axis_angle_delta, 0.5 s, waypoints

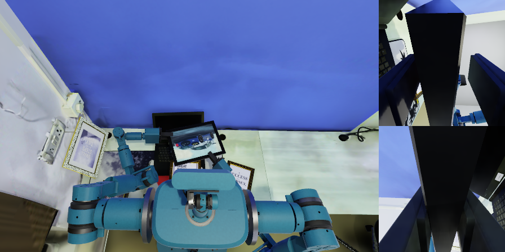R 397 -88 190, 78 61 15, 9 13 -99, 15. L 496 153 234, 11 -98 -14, -9 -15 99, 40. Camera -108 33 1328, 53 1 -85, 2 -100 1

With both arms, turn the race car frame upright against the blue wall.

right position: 0.0 0.0 0.0; gripper: 0.0
left position: 0.0 0.0 -0.1; rotation: 0.85 0.48 -0.20 0.1; gripper: 0.0
